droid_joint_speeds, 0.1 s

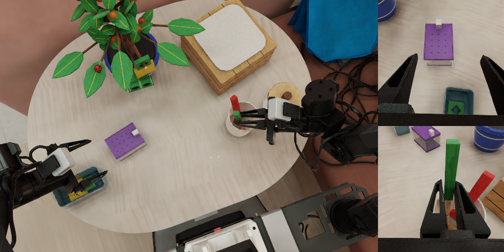R joints 13 102 -21 -54 46 -24, 302 -127 139, 41 85 -33, 90 -43 2, 11. L joints 7 111 -64 34 -57 82, 331 231 127, 19 -82 -54, -97 -22 -1, 80. Camera 165 54 910, 21 -7 -98, -34 -94 0

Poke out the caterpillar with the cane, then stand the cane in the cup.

[-0.03, -0.01, 0.00, 0.00, 0.05, -0.02, 0.66, 0.02, 0.00, 0.04, -0.04, 0.02, -0.04, 0.21]
